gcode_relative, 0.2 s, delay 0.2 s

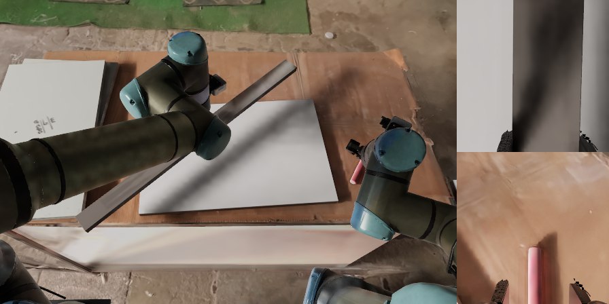R 395 -382 120, 41 -27 -87, -55 -83 0, 48. L 493 64 100, 1 -1 -100, -74 -67 0, 49. Camera 0 -7 859, 49 -1 -87, -1 -100 1

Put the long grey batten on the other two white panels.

T1 G91 G1 X0.2 Y-0.1 Z-1.8 A0.0 B0.0 C0.0 S47.8
T2 G91 G1 X6.4 Y52.7 Z-0.7 A0.0 B0.0 C5.4 S8.3
